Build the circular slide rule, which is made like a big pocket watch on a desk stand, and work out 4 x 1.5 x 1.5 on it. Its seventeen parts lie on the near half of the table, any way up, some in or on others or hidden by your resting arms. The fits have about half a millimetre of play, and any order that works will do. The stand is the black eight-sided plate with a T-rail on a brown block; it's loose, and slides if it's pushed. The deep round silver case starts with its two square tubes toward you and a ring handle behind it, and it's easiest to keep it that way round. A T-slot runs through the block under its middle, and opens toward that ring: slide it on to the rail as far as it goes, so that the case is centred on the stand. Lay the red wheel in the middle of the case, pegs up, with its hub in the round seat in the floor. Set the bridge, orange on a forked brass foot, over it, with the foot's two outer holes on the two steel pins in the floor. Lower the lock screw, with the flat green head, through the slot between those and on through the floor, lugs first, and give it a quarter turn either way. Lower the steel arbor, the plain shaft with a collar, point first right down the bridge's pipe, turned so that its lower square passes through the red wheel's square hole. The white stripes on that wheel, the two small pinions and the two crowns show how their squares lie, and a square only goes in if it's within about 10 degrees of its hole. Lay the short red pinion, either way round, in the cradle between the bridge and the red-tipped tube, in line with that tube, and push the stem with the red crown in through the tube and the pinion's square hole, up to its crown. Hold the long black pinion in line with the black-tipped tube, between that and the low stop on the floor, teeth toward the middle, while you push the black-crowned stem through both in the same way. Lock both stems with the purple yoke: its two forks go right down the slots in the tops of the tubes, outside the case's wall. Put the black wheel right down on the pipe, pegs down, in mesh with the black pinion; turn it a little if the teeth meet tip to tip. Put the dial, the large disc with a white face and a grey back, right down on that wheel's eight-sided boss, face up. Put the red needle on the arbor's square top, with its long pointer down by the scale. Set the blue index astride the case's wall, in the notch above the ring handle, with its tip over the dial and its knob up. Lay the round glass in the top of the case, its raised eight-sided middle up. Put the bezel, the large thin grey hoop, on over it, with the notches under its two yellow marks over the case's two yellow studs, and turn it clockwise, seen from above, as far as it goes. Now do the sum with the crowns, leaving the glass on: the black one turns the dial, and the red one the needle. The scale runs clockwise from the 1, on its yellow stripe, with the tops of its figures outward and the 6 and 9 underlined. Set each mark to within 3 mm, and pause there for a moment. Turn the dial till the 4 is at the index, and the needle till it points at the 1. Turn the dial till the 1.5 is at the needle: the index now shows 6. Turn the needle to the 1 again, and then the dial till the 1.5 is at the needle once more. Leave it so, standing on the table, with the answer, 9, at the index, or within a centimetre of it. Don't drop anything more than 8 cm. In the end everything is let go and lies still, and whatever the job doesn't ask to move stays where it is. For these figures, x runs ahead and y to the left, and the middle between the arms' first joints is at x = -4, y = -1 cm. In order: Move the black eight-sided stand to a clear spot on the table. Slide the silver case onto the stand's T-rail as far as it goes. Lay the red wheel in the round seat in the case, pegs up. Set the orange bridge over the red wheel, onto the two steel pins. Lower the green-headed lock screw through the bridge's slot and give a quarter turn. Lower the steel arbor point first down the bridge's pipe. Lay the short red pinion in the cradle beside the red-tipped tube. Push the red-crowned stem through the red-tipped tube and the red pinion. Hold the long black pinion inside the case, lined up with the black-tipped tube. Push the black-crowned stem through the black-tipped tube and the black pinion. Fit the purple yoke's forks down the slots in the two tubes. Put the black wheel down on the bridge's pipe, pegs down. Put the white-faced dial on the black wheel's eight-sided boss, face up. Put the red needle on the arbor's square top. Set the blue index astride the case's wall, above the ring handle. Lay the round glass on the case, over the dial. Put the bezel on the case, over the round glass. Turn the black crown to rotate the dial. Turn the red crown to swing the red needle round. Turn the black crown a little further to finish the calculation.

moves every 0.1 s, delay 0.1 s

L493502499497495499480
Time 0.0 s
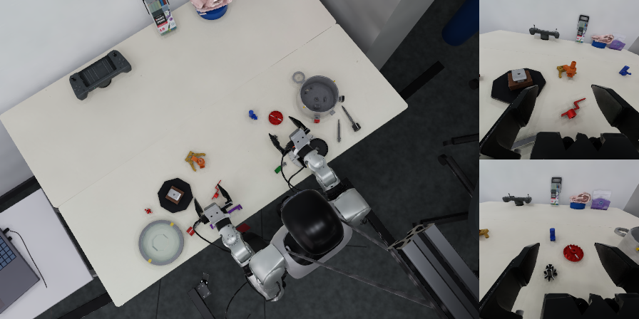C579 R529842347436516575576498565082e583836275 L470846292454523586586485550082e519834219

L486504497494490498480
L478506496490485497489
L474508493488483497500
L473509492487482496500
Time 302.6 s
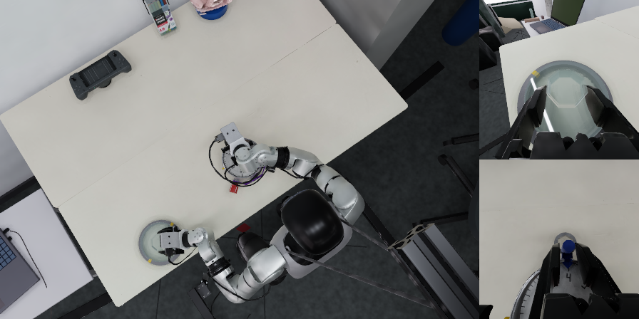C579 R487837338466571562587497550021e546812311 L431854252414550492492501600053e493827218

hold
R500494500500498500500 L500493500
R500487500500496500500 L501485500
R500480500500491500500 L509479509501506499490
R500476499501488501500 L517478517501512499490
R507482499502489501500 L524480524500517498490
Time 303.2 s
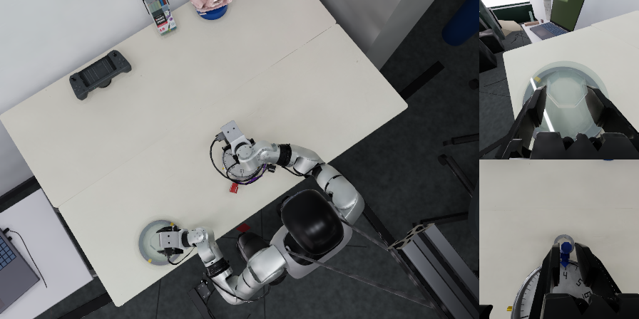C579 R488832338462571560583497556021e547811313 L433848254413549497497501600053e492826216

R513488499502492502500 L528482527499519499490
R512493499501495502500 L523488523499515499490
R521495500502496504500 L525492523499515498490
R530496502504497505500e529519500 L526492524499517498490
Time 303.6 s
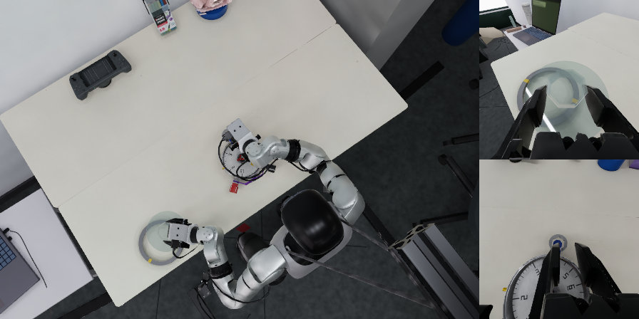C579 R493829338456569558578498562021e553812315 L440842262414549513516502599053e491824214

R530495502504497505500e528518499 L524492523500516498490
R529492502505497506500 L523494521499515498490
R534492505506497506500 L524496521499515498490
R538494504506497506500 L525494522499516498490
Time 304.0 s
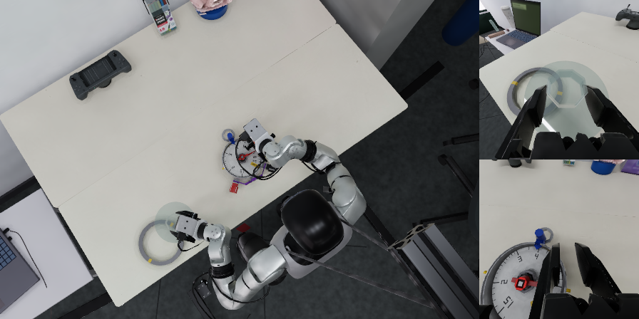C579 R506829340452563560577498564021e565818315 L447838269418550528533502594053e489823214

R536492502506495506500 L526494523499517498490
R536493503506496506500 L526494523499517498490
R537493504506496506500 L526495523499516498490
R537493505506497507500 L526496522499516498490
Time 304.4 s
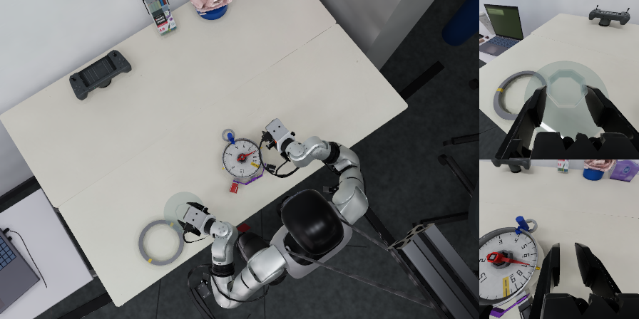C579 R520829341445557561574499567021e582820312 L455835277425550543551502586053e487822216

R538491506507497507500 L527497522498517498490
R538490507507497507500 L526497521498517498490
R539490508508497507500 L527497523498517498490
R540490509508498507500 L529497524498518498490
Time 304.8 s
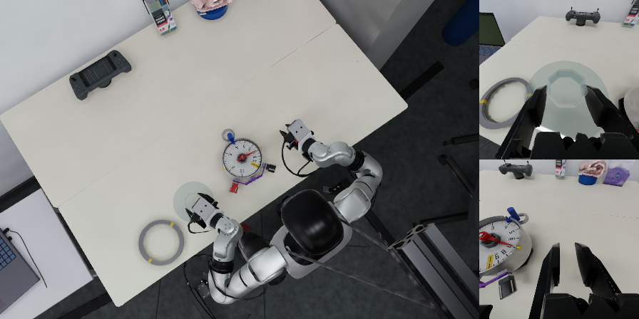C579 R534829342439551561571501571021e598819303 L462832285434550557566502575053e483821220

R535488511508499506500e534488467 L527499521498516498490
R520489509507500504500e520489482 L528499522498517498490
R507490507505500503500 L531498525497520498490
R502496503 L525499519498516498490
